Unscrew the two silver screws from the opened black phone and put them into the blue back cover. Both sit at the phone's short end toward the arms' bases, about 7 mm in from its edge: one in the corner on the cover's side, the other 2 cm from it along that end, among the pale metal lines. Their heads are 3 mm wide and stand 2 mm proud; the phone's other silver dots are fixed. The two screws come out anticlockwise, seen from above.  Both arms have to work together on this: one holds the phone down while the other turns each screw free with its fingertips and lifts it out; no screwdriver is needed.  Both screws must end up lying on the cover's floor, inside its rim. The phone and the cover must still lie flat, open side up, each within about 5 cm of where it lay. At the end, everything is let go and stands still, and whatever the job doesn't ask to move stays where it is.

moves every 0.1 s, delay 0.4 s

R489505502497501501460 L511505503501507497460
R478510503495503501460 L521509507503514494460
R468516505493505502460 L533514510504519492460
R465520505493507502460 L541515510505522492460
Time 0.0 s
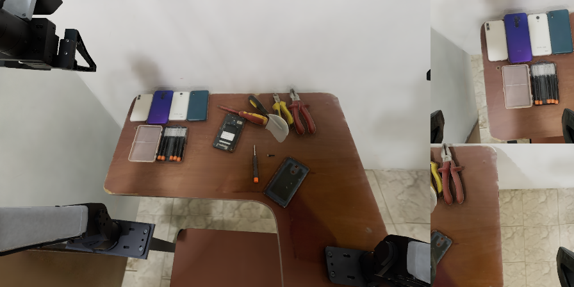C559 R601563319506588547599499490098 L425564336504589545599503486098

R472519504494508501463 L539511507504519492460
R473519505494509501483 L538510506504518492472
R472519508495509501500 L538512507505517492488
R468522509496509501500 L540516508504518492500
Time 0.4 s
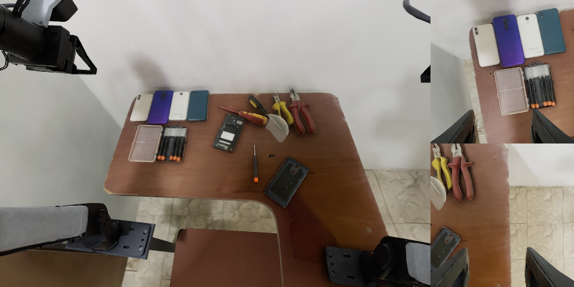C559 R592565321504590544600499493037 L430570340512588545597499475037

R467523509496509501500 L540518507503518492500
R467523509496509501500 L540518508503518492500
R467523510496509501500 L540522508502518492500
R467524509495509501500 L540523507502518492500
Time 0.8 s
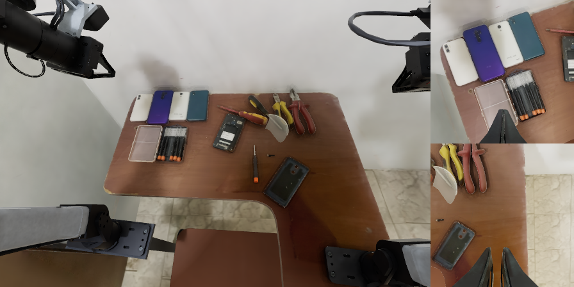C559 R581572322504593537599499490010 L441576344526585545591494459000

R467524509495509501500 L540523507502518492500
R466524509496509500500 L539523506502518492500
R466525509496508500500 L539523506501518492500
R466525509496508501500 L539524506501518492500
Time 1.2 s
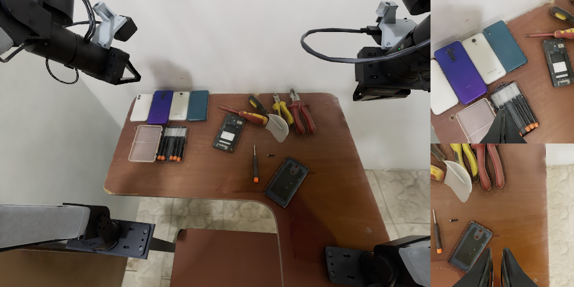C559 R569579324505595531599500486010 L452583348538582543582491444000

R467524510496508501500 L539523506502518491500
R465523510497507501500 L538524504502518491500
R463521511498507502500 L538524503502519492500
R462518513499507502500 L538524503501519492500
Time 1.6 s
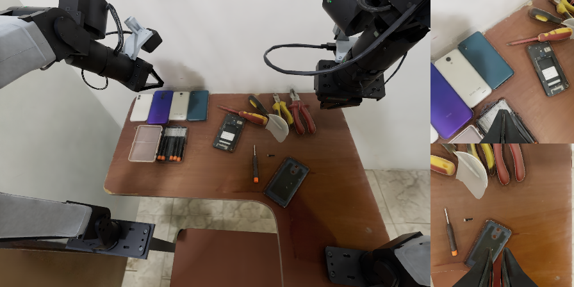C559 R557588326506597524598499482010 L463592352550578538572488431000

R462518513499507503500 L538525503502519492500
R461519513499506503500 L537524503502519491500
R461520511498506504500 L537524502502519491500
R460521510497506504500 L537524501502519491500
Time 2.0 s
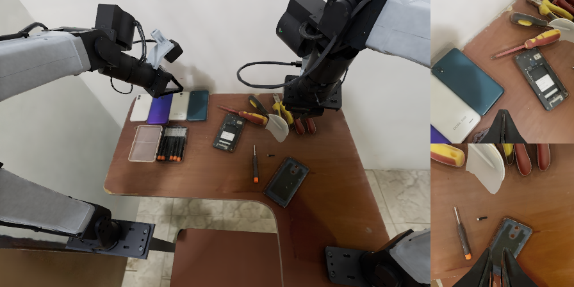C559 R546598328508598516597496477010 L474601356560573531559486420000

R459522509497506505500 L538522503503519491500
R458522509497505505500 L538518505505519490500
R458523507497505505500 L538514508506520489500
R460523506496506505500 L537510508507520489500
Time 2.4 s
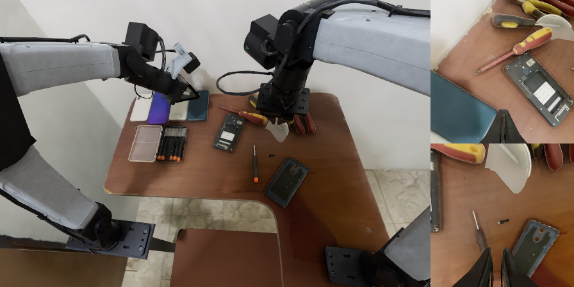C559 R537605330509599513596495474010 L483611359568570523546484413000

R464521504496505504500 L534507508507519489500
R470519502496505504500 L531504505508519488500
R475515499497505504500 L527501504508518488500
R478512498497505504500 L524499503507517489500
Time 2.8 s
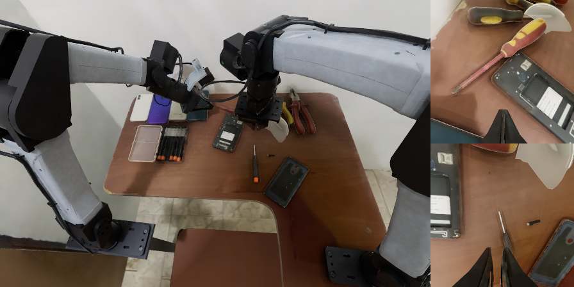C559 R526614332508599507595494470010 L492623359574566510530481407000

R480509500498504504500 L520496503506515490500
R483508500499503504500 L515492502505511492500
R485507499500502503500 L512489503505507493500
R487507498501501503500 L510488503504505494500
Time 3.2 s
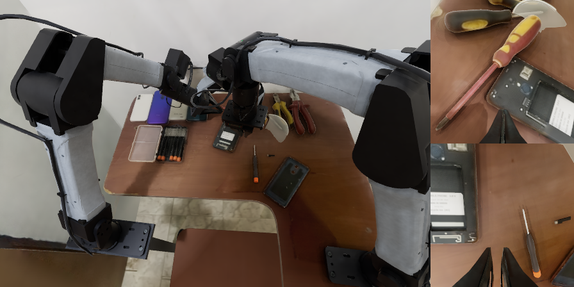C559 R518623332507600500594493466010 L500631361580560499512482402000

R488508497 L510489503503504494500
R491511495 L510489503503503495500
R493512494 L509489503503503495500
R495512494 L507491503502503496500
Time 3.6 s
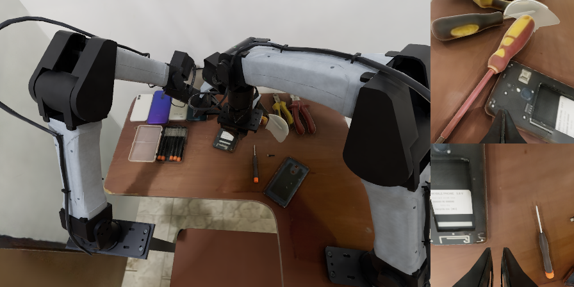C559 R515625331506600499593494464010 L502633361581558494504484401000

R496510494 L504494502501502497500
R496509495 L502498501
R496507496
R496507496
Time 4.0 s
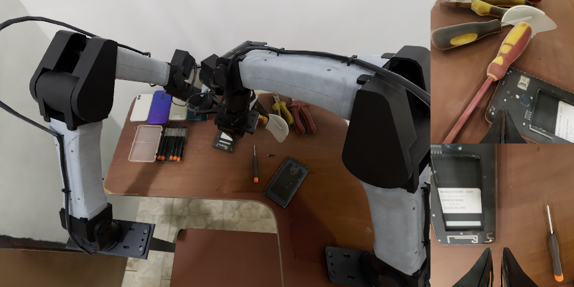C559 R512626331504600501593497464010 L504631361583555493501486401000

R496507496
R496507496
R497506496
R498504498
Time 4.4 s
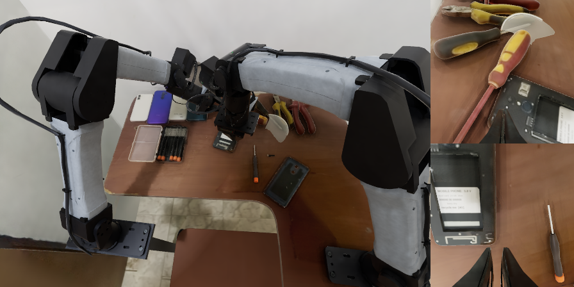C559 R512627331504600501593497463010 L505630362584553492499487401000

R499502499
hold
hold
hold
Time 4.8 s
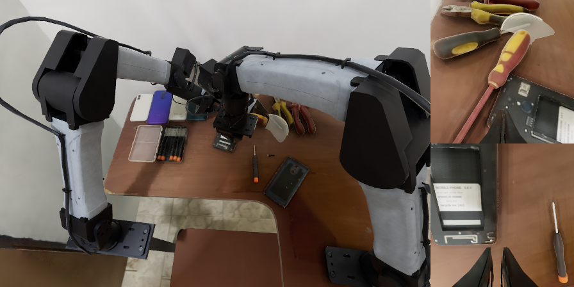C559 R512628330504600500593496464010 L505630362584553492499487401000

hold
R497504497 L502505498
R493508493500501500500 L504509497
R493510490 L506514496500501501500
R494510491 L505518493
R497510495 L503518494
R500511498 L500516496
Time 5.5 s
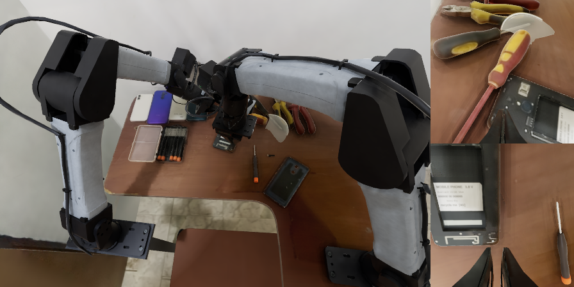C559 R511629330503600500593497463010 L505630362584553492499487401000

R501511499 L497516496
R502510499 L496517495497499502500
R502506499 L495515494497499502500
R501505499 L495513495498499501500
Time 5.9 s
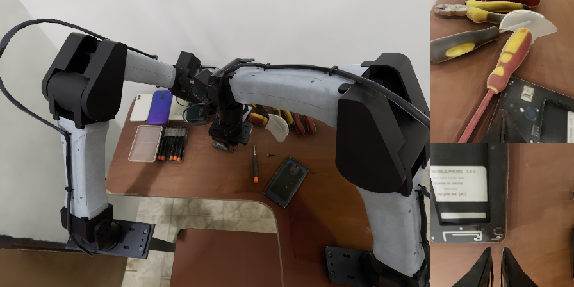C559 R508632327503600500593497463010 L508633362584553491497489401000

R501504500 L494513495
R501505500 L494513494497499502500
R501506500 L493512493496499502500
R501506500 L493511494497499502500
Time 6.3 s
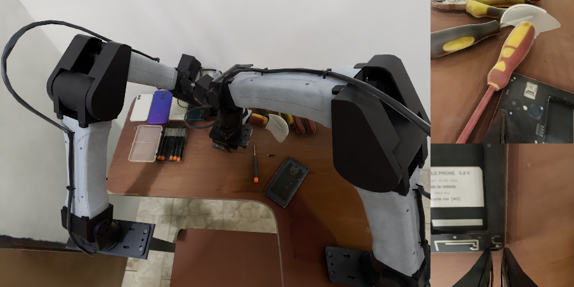C559 R509635327504600500593496463010 L508635362584553491497488401000

R501505500 L494510494497499502500
R501503499 L493510494497499502500
R501503499 L493510494497499502500
R502503499 L494510494497499502500
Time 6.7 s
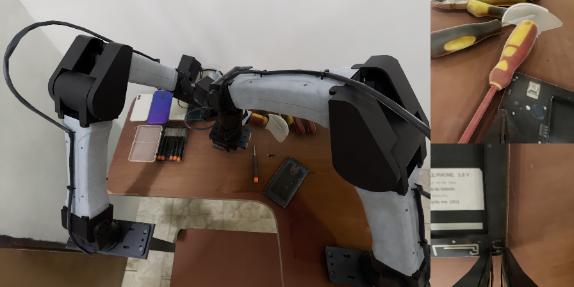C559 R508637327503600500593497463010 L508636362585553491497489401000

R502503499 L495510494497499502500
R501503499 L495510495498499503500
R502503499 L495509496498499503500
R502503499 L495509497499498503500
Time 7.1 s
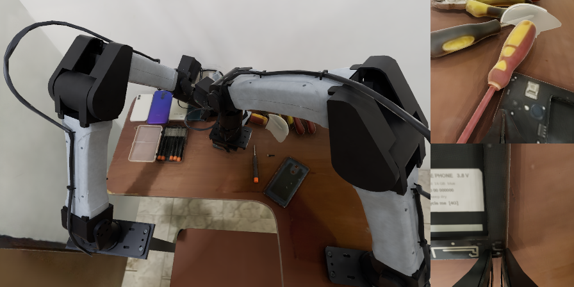C559 R508637327503600500593497463010 L508636361585552491496489401000

R502503499 L496509498499498503500
R502503499 L496508498498498504500
R501503499 L496508498498498504500
R502503499 L496508499498498504500
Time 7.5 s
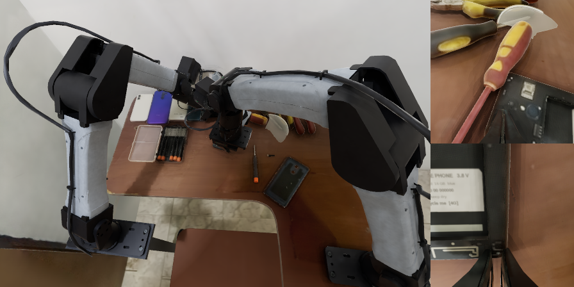C559 R508637327503600500593497463010 L508636361586551490495488401000

R502503499 L496508499499498504500
R502503499 L496508499499498504500
R501503499 L496508499498498504500
R502503499 L496508499499498504500
R502503499 L497508499499498504500
R502503499 L496508499499498504500
R502503499 L496508500499498504500
R502503499 L496508500499498504500
R502503499499501499495 L497508500499498504500
R502503499499501499495 L497508500499498504500
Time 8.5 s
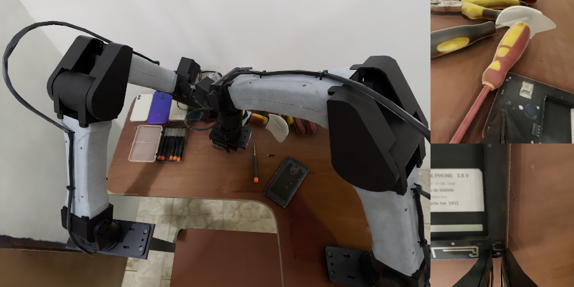C559 R508637327503600500593497463010 L508636360586550490495489401000

R502503499499501499495 L497508500499498504500
R502503499 L496508500499498504500
R502503499 L496508500499498504500
R502503499 L496508500499498504500
R502503499 L497508500499498504500
R502503499500494499506 L497508500499498504500
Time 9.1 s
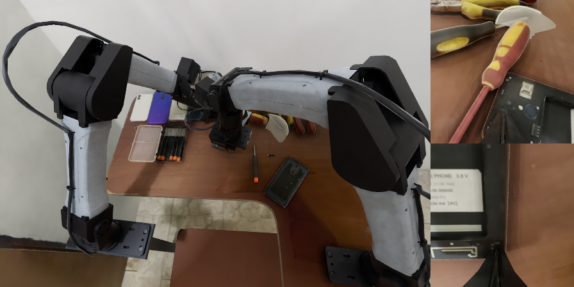C559 R508637327503600500593497462001 L508636360586550490495489401000

R502503499501488499500 L497508500499498504500
R502503499503480498500 L497508500499498504500
R503503499504474498500 L496508500499498504500
R503503499504470497500 L496508501499498504500
R503502499505469497500 L496508500499498504500
R503502500504468497500 L497508500499498504500
R503502500503467498500 L497508500499498504500
R502502500502466498500 L497508500499498504500
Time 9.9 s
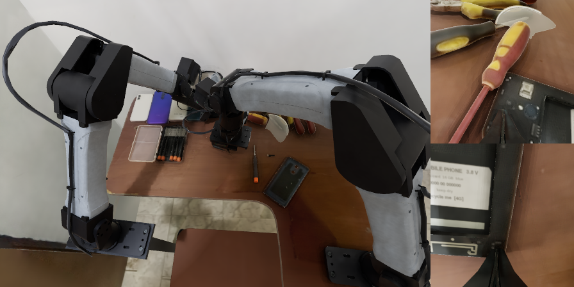C559 R508637327503600502597498475001 L508636360586550490495489401000

R502502500502465498500 L496508500499498504500
R502502500502464498500 L496508501499498504500
R502502500501464499500 L496508500499498504500
R502502500501464499500 L497508500499498504500
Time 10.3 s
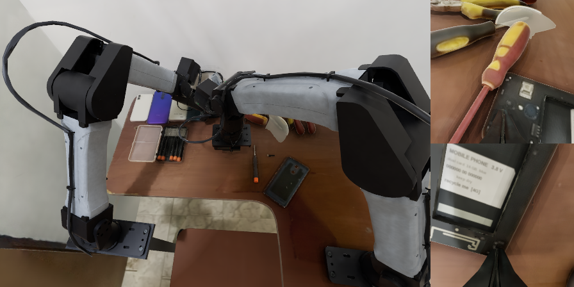C559 R508637327502600506600498500001 L508636360586550490495489401000

R502502500500465499500 L497508500499498504500
R503502501500465499500 L497508500499498504500
R502502501500465500500 L496508500499498504500
R501502500499465500500 L496508500499498504500
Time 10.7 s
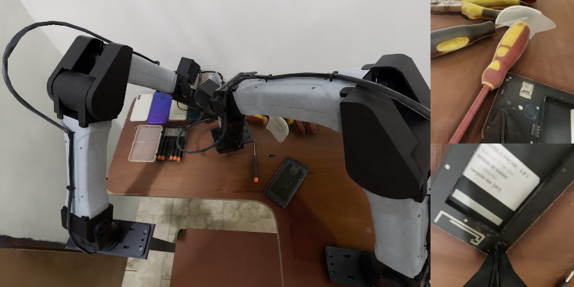C559 R508637327500600508596497528001 L508636360586550490495489401000

R501501500499465501500 L496508500499498504500
R501501500499466501500 L497508500499498504500
R501501500498467501500 L497508500499498504500
R501501500498468502500 L497508500499498504500
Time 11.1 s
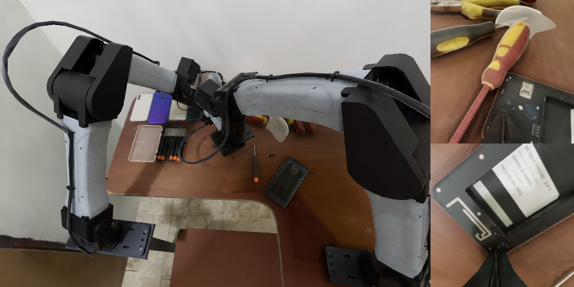C559 R508637327500600508583496556001 L508636360586550490495489401000

R500501500498468502500 L496508500499498504500
R500502500498468501500 L496508501499498504500
R500502500498468501500 L496508500499498504500
R500502500498467501500 L497508500499498504500
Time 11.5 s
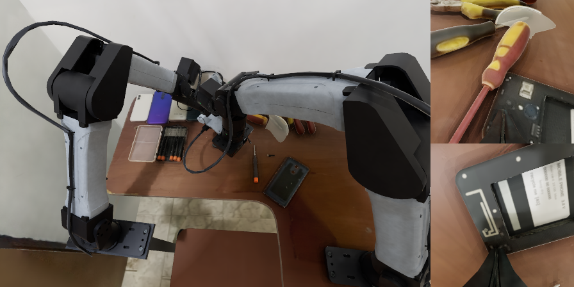C559 R507637327498600508562495578001 L508636360586550490495489401000

R500502500497468501500 L497508500499498504500
R500501500497468501500 L497508500499498504500
R499499500497469501500 L496508500499498504500
R498497501497469502500 L496508501499498504500
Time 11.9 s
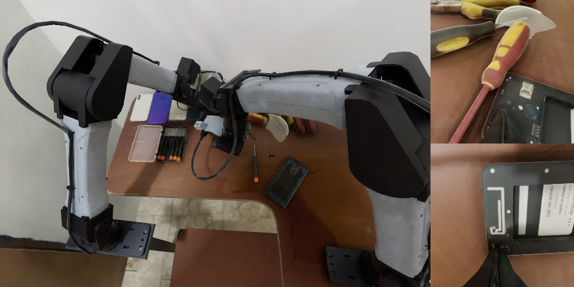C559 R507636327496600507538495592001 L508636360586550490495489401000

R498494501497469502500 L497508500499498504500
R498489501498473502500 L497508500499498504500
R497484501498477502500 L497508500499498504500
R497484501498484503500 L496508501499498504500
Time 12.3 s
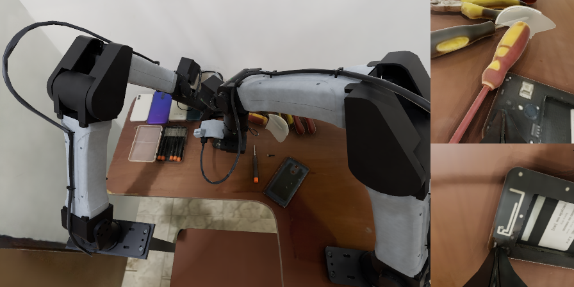C559 R507636327495600505510496599001 L508636360586550490495489401000

R496485502499490504500 L496508502499498505500
R496487502499494504500 L496508502499498505500
R496487502499497504500 L497508502500498504500
R496487503499498504500 L497508503500498504500
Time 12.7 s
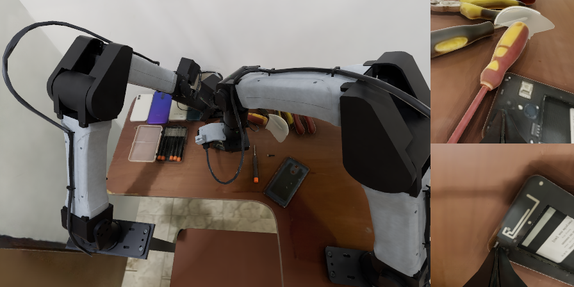C559 R507636327496600502486498599001 L508636360586550490495488401000

R495487503499498504500 L497508503500498504500
R495489504500498504500 L497508503500498504500
R496491506502499503500 L498508503500498504500
R499494505 L498508503500498504500
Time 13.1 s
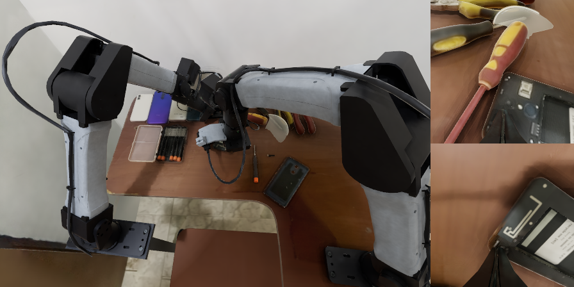C559 R507636326496600501481498598001 L508636360586550489495487401000

R500495504 L497507503500498504500
R500495504 L497508503500498504500
R500496503 L497508503500498504500
R500496502 L498508503500498504500
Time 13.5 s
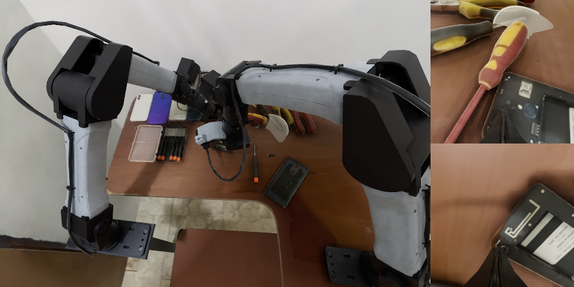C559 R506634326493600498479500598001 L508636360586550489495487401000

R500497501 L498507503500498504500
R500497501 L497507503500498504500
R500497501 L497508503500498504500
R500497501 L497508503500498504500
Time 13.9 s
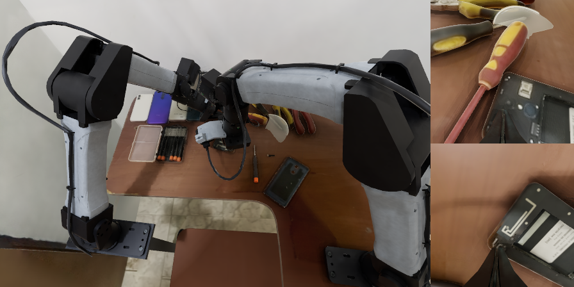C559 R506633327493600499479500598001 L508636360586550489495487401000

R500497501 L498507503500498504500
R500497501 L498507503500498504500
R500497501 L497508503500498504500
R500497501 L497507503500498504500
R500497501 L497507503500498504500
L498507503500498504500
L498507503500498504500
L497507503500498504500
L497508503500498504500
L497507503500498504500
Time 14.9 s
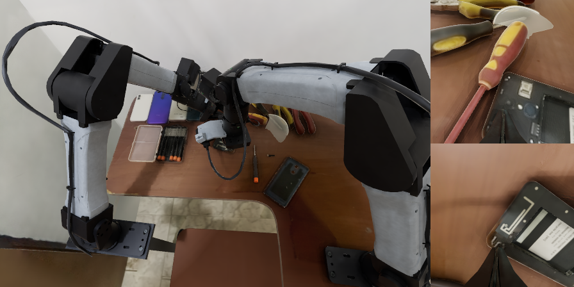C559 R506633327493600500479499598002 L508636360586550489495487401000

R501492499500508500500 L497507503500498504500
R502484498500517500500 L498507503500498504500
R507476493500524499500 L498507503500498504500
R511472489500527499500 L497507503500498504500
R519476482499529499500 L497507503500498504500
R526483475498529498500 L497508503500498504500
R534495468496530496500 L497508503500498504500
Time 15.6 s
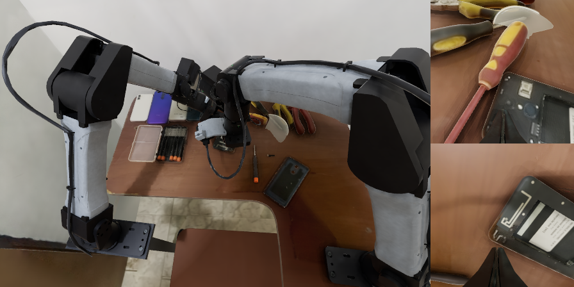C559 R507630326493600500487499599002 L508636360586550489495487401000

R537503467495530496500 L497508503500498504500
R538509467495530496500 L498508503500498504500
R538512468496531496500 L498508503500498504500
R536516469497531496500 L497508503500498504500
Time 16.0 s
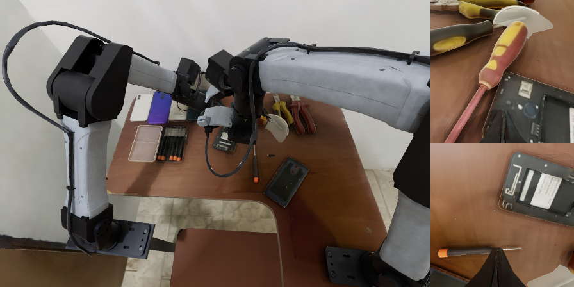C559 R512618322492600505514496599000 L508636360586550489495487401000

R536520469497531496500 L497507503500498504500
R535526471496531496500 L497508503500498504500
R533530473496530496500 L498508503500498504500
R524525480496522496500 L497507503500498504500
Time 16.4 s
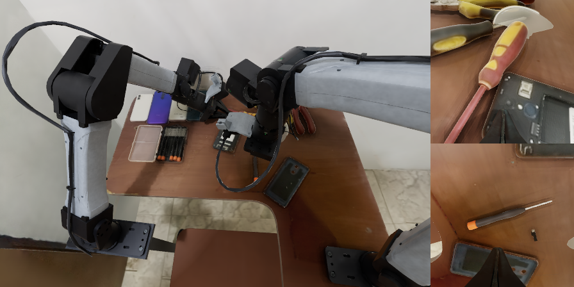C559 R522617313494600504538499593000 L508636360586550489495487401000

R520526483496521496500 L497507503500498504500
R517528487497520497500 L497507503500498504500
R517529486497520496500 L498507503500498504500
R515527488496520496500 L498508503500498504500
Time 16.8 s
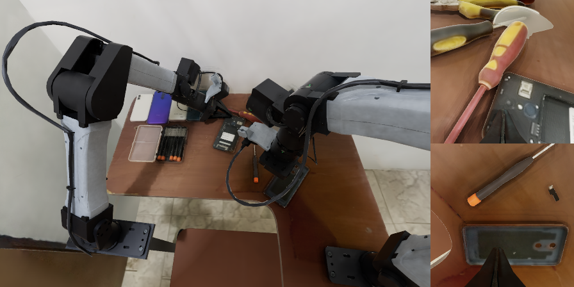C559 R534622304497600504565499576000 L508636360586550489495487401000

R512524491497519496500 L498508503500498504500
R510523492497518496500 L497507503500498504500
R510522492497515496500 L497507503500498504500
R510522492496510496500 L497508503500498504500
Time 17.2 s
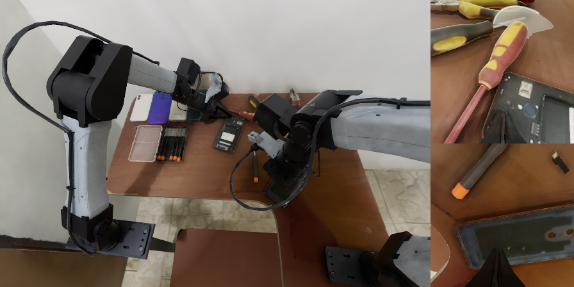C559 R537628301498600504577499563000 L508636360586550489495487401000

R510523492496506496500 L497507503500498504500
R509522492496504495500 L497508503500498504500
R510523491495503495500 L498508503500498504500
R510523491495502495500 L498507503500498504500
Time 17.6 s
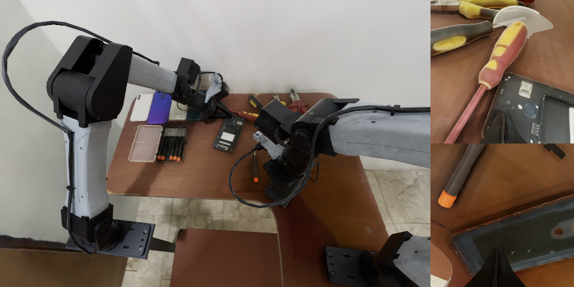C559 R538631301498600505586499551000 L508636360586550489495487401000

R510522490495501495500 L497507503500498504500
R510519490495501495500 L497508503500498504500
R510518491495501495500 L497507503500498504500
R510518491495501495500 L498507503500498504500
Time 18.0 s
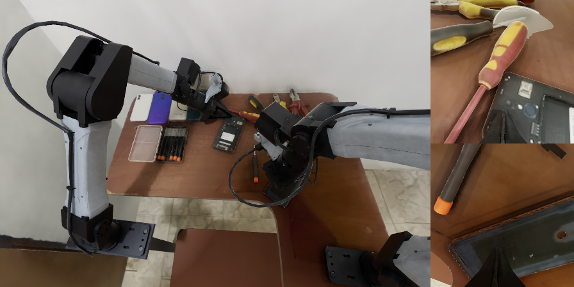C559 R538632302497600506588500548000 L508636360586550489495487401000

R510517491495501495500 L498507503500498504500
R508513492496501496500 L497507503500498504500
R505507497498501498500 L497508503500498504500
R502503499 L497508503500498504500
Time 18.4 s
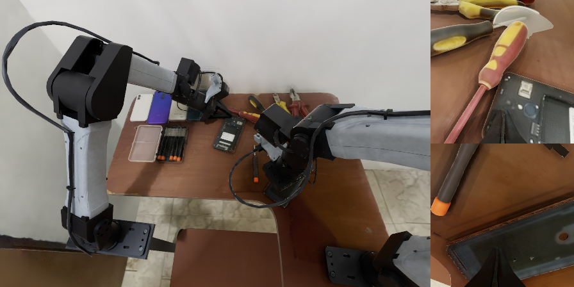C559 R538634301498600505588499548000 L508636360586550489495487401000

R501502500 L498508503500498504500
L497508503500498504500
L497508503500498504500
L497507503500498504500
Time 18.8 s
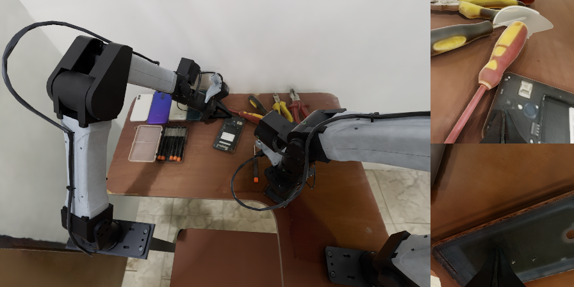C559 R540637299501600501588498547000 L508636360586550489495487401000

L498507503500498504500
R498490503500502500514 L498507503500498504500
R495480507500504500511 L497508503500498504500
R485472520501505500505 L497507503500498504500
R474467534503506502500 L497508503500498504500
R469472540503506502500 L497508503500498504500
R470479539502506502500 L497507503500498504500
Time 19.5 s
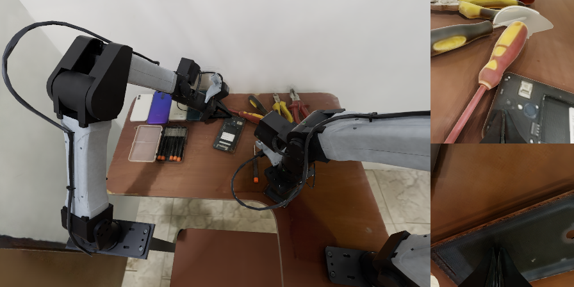C559 R541637299503600500589498546009 L508636360586550489495487401000

R473484533502505502500 L498507503500498504500
R473487532502504501500 L498508503500498504500
R471488533502504501500 L497507503500498504500
R471490532502504501500 L497507503500498504500
